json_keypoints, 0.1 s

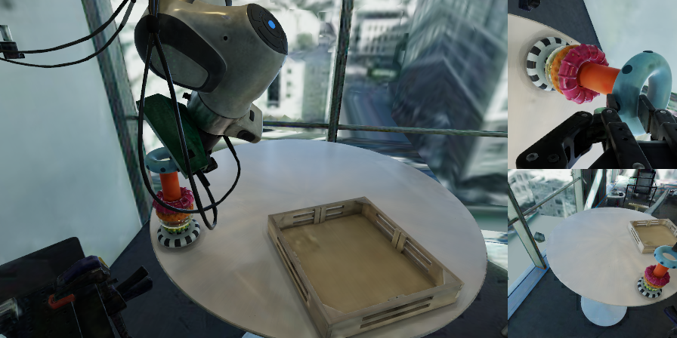R 415 88 229, -13 67 -73, -14 72 68, 26. Camera 206 -425 495, 55 69 -48, 78 -63 -1
{"arm": {"points": [430.8, 8.3, 316.9, 418.1, 71.7, 213.2, 411.5, 104.8, 244.5]}}

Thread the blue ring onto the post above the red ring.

{"arm": {"points": [425.7, 11.8, 318.5, 412.7, 78.8, 218.5, 408.7, 102.0, 239.6]}}
